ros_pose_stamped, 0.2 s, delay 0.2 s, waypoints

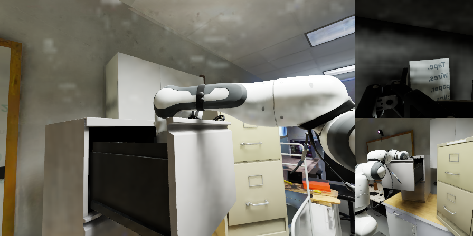R 474 148 -138, -38 18 -91, -27 92 29, 88. Camera 130 442 73, 75 -66 8, -66 -75 -4
pose: {position: {x: 0.4739, y: 0.1476, z: -0.1381}, orientation: {x: 0.163, y: -0.963, z: -0.123, w: 0.177}}
gripper: {position: 0.0876}

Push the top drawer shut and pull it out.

pose: {position: {x: 0.4855, y: 0.1377, z: -0.1451}, orientation: {x: 0.138, y: -0.969, z: -0.119, w: 0.164}}
